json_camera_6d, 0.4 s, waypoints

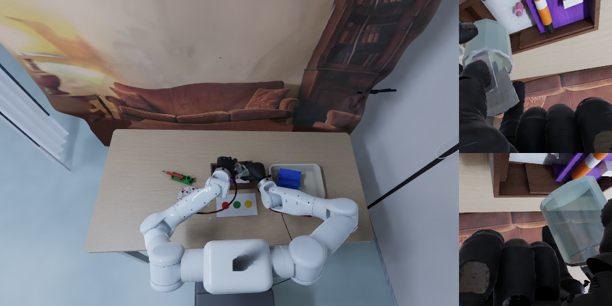R 88 103 1391, -79 12 61, -16 90 -39, 55, tips -7 -110 196, 0 -178 198, -5 -135 119, 4 -134 105, 26 -135 103. L 27 81 1328, 59 31 74, -16 -86 49, 35, tips 11 128 194, 17 176 191, -2 143 106, 14 142 90, 39 133 86. Camera 1410, 0 -50 -87
{"right": {"position": [0.088, 0.103, 1.391], "rotation": [0.597, 0.408, 0.691, -0.164, 0.905, -0.393], "gripper": 0.055, "thumb": [-0.007, -0.110, 0.196], "index": [0.000, -0.178, 0.198], "middle": [-0.005, -0.135, 0.119], "ring": [0.004, -0.134, 0.105], "little": [0.026, -0.135, 0.103]}, "left": {"position": [0.027, 0.081, 1.328], "rotation": [-0.787, 0.410, 0.460, -0.162, -0.858, 0.487], "gripper": 0.035, "thumb": [0.011, 0.128, 0.194], "index": [0.017, 0.176, 0.191], "middle": [-0.002, 0.143, 0.106], "ring": [0.014, 0.142, 0.090], "little": [0.039, 0.133, 0.086]}}

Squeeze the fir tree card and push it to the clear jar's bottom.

{"right": {"position": [0.088, 0.104, 1.391], "rotation": [0.597, 0.409, 0.690, -0.163, 0.904, -0.394], "gripper": 0.042, "thumb": [-0.008, -0.110, 0.196], "index": [0.000, -0.178, 0.198], "middle": [-0.006, -0.136, 0.119], "ring": [0.004, -0.134, 0.105], "little": [0.026, -0.135, 0.103]}, "left": {"position": [0.030, 0.082, 1.332], "rotation": [-0.889, 0.339, 0.307, -0.169, -0.867, 0.468], "gripper": 0.030, "thumb": [0.011, 0.128, 0.194], "index": [0.016, 0.176, 0.191], "middle": [-0.002, 0.143, 0.106], "ring": [0.014, 0.142, 0.090], "little": [0.039, 0.133, 0.086]}}
